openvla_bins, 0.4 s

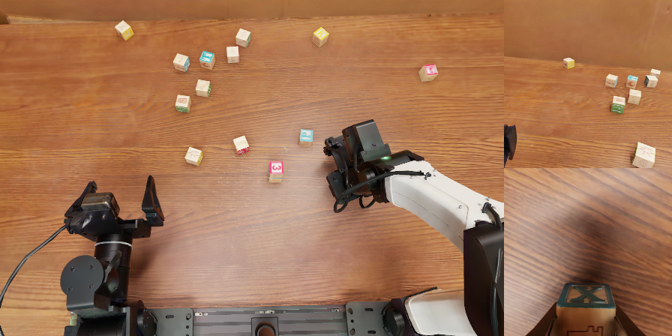R 199 36 800, -10 11 99, 92 -38 13, 29. L -232 31 628, -5 -90 42, 99 -8 -5, 96. Camera 790, 0 -32 -95

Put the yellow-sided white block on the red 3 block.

125 119 102 127 130 131 50 128 128 128 128 128 128 254
